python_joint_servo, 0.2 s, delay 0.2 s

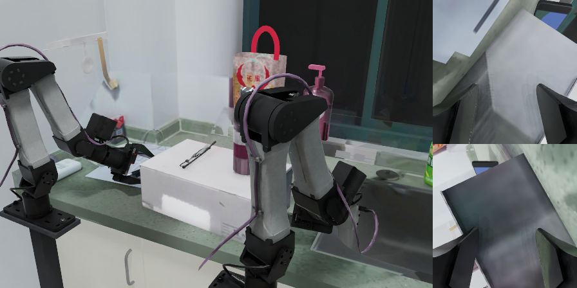R joints -23 85 17 27 -50 71, 294 -268 80, 74 52 -42, -48 -3 -88, 65. L joints -12 82 12 37 18 -98, 287 162 61, 71 -47 -53, 60 0 80, 66. Camera -618 -555 621, 81 45 -39, 48 -87 0
right.servo_j([-0.395, 1.479, 0.298, 0.468, -0.877, 1.242])
right.gripper.move(0.065)
left.servo_j([-0.203, 1.436, 0.204, 0.638, 0.321, -1.704])
left.gripper.move(0.066)

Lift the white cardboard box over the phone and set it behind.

right.servo_j([-0.388, 1.484, 0.290, 0.477, -0.884, 1.252])
right.gripper.move(0.066)
left.servo_j([-0.203, 1.430, 0.200, 0.687, 0.365, -1.701])
